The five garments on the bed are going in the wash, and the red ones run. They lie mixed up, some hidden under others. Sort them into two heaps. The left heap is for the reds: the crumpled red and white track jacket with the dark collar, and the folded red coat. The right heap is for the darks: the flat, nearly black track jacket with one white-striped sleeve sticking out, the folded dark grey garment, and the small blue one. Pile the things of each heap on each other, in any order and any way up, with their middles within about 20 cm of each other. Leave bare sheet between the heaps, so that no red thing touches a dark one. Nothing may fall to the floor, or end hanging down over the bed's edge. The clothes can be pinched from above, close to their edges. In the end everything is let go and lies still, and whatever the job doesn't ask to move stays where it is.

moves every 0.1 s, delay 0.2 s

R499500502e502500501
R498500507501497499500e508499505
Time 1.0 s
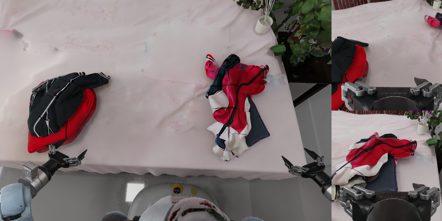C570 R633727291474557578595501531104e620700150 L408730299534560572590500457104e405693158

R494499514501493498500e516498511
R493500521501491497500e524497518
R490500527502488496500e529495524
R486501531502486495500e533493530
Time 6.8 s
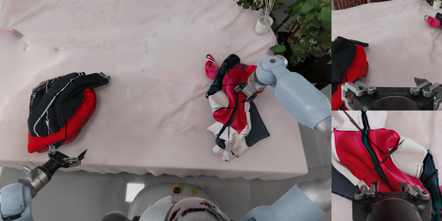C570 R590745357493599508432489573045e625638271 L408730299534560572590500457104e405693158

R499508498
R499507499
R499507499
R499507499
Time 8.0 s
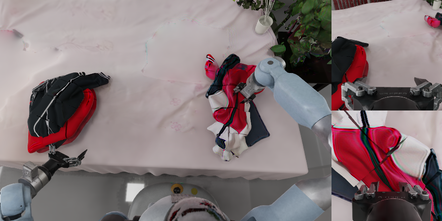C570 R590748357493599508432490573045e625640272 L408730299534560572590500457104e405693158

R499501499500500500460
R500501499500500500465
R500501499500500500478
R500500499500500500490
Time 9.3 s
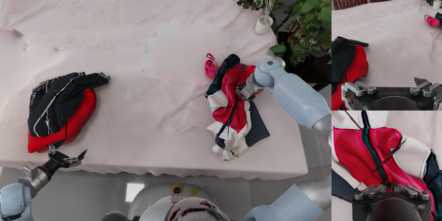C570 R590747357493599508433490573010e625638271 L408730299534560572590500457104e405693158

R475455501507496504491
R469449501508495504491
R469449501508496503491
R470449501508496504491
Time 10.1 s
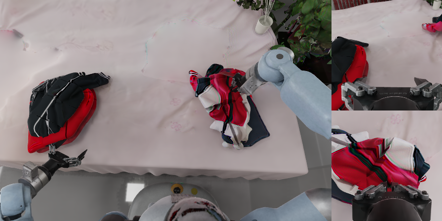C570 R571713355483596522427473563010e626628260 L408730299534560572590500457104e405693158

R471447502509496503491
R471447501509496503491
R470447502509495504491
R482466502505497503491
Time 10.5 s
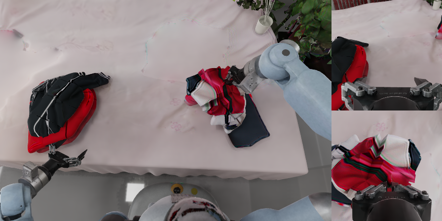C570 R559694355477592531426463555010e626624256 L408730299534560572590500457104e405693158

R494485503
R501495502
R500495502
R499495502
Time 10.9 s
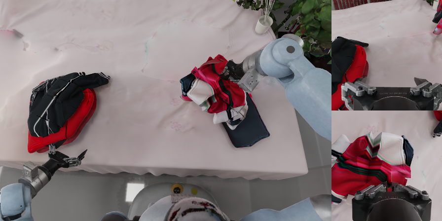C570 R554686354474590534425459552010e625621254 L408730299534560572590500457104e405693158

R499496502
R499497501
R500498501
R500498501
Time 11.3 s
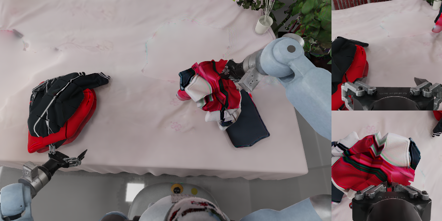C570 R554686355473590534425459552010e625621254 L408730299534560572590500457104e405693158

hold
hold
hold
hold
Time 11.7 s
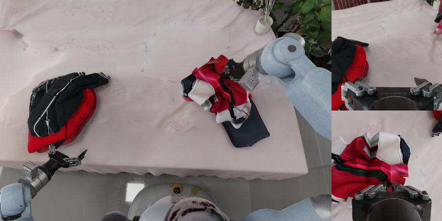C570 R554685355473590534425458552010e625621254 L408730299534560572590500457104e405693158

hold
hold
hold
hold
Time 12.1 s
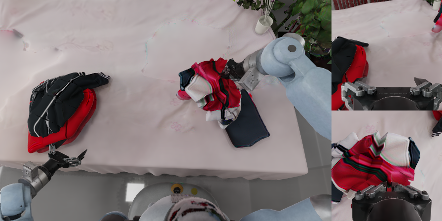C570 R554685355473590534425458552010e625621254 L408730299534560572590500457104e405693158

hold
hold
hold
hold
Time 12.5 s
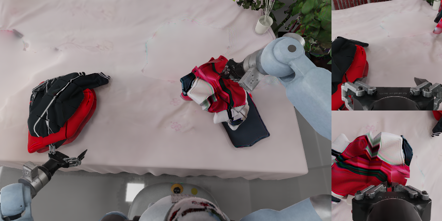C570 R554685355473590534425458552010e625621254 L408730299534560572590500457104e405693158

hold
hold
hold
R492500504501499499491e496499505
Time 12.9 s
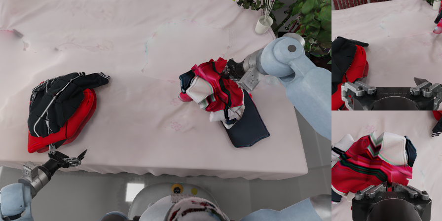C570 R554685355473590534425458552010e624621255 L408730299534560572590500457104e405693158

R471499514502497498491e484498521
R441502524502493498491e469501543
R410508528502489499491e454509559
R385514524501488502491e444519568
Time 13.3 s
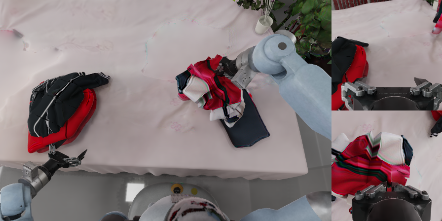C570 R542684360474590535422459547010e616622264 L408730299534560572590500457104e405693158

R368520512498487507491e437531568
R366524498495487510491e436541561
R380523488494489512491e442544549
R406518484493492511491e454539534
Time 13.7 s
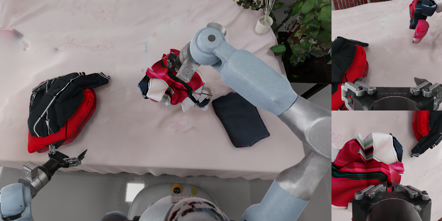C570 R490691363462588528417454532010e593631286 L408730299534560572590500457104e405693158

R445510489495496507491e472526519
R481504497498500503491e491512507
R500502502
R504502503
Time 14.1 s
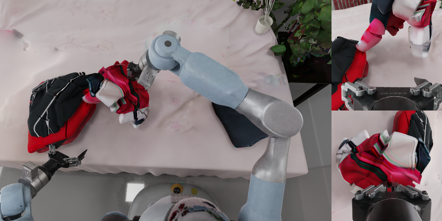C570 R463695357450585519420447529010e578642297 L408730299534560572590500457104e405693158

R503503501
R502502501
R502502500
R500502499
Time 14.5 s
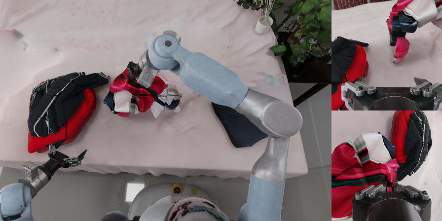C570 R464695358451585520421447529010e578642297 L408730299534560572590500457104e405693158

hold
hold
hold
hold
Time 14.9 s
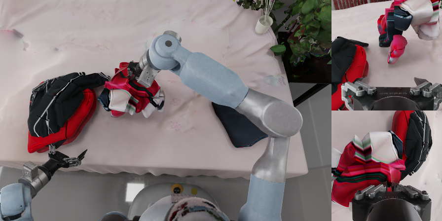C570 R464696358451585519421447529010e578643297 L408730299534560572590500457104e405693158

hold
R500516503e501510504
R498554509e503533511
R496596509499501501491e506559517
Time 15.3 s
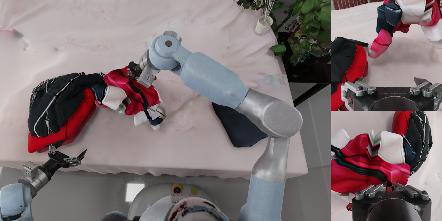C570 R464697358451585520421447529010e579647298 L408730299534560572590500457104e405693158

R493618497498500502491e507573516
R490610484498498502491e506570510
R492575481e504549504
R494532486e501521501
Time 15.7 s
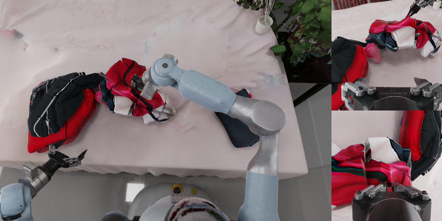C570 R461737361449583522422444529010e580665303 L408730299534560572590500457104e405693158

R498510492
R499504495
R499503496
R499503497
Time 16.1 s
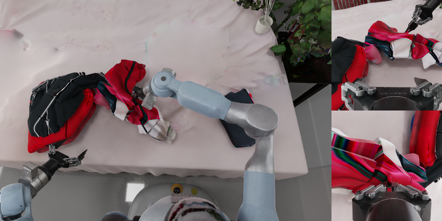C570 R460744359448583520423444529010e581674304 L408730299534560572590500457104e405693158

R499504497
R500503497
R500502498
R500502498
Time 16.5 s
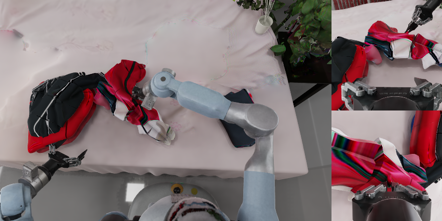C570 R460745358448583520422444529010e581674304 L408730299534560572590500457104e405693158

R500502498
hold
hold
hold
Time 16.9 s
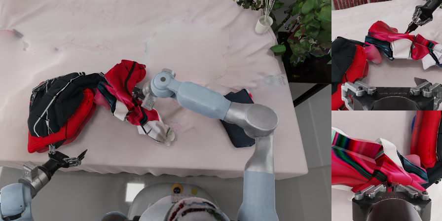C570 R460745358448583520422444529010e581675304 L408730299534560572590500457104e405693158

hold
R500506500
R500512500501500500491
R501516501
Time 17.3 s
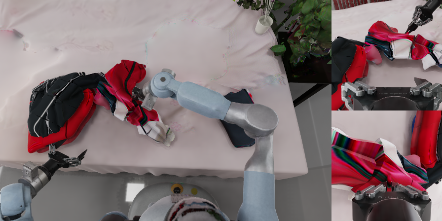C570 R460745358448583520422444529010e581675304 L408730299534560572590500457104e405693158

R501515500
R501514502
R501508502500500500520
R501501502500500500520
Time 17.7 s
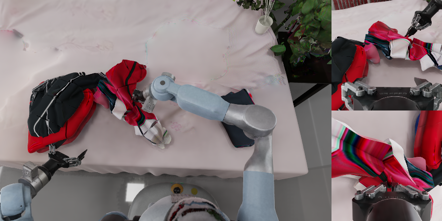C570 R460751357448583520422444528010e581677304 L408730299534560572590500457104e405693158

R511480496501500500530
R522463490501500500518
R526451489501500501514e532482491
R524452487501500501507e530483490
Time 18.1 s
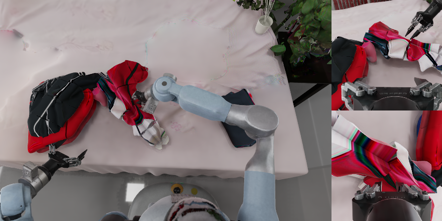C570 R465746355448583519422444529039e586675303 L408730299534560572590500457104e405693158

R523454486501500500508
R523453486502500500505
R513470493
R504488500
